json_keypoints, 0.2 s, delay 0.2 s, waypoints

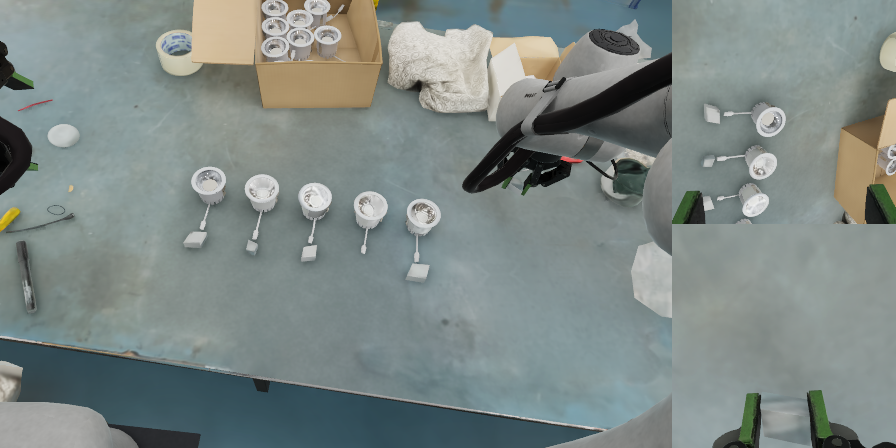R 575 -357 83, -1 0 -100, -28 -96 0, 27. L 349 363 387, 46 0 -89, 87 18 46, 85. Camera 4 0 848, 49 -1 -87, 9 -99 7
{"right": {"points": [576.1, -357.1, 202.6, 581.8, -334.3, 82.6, 568.5, -379.1, 82.6]}, "left": {"points": [293.4, 362.8, 492.9, 395.1, 372.6, 410.8, 303.3, 353.5, 362.5]}}

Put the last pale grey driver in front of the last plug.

{"right": {"points": [569.9, -356.8, 207.0, 572.6, -346.8, 87.0, 567.1, -366.1, 87.0]}, "left": {"points": [293.4, 362.6, 493.4, 394.6, 372.3, 410.6, 302.2, 354.4, 362.9]}}
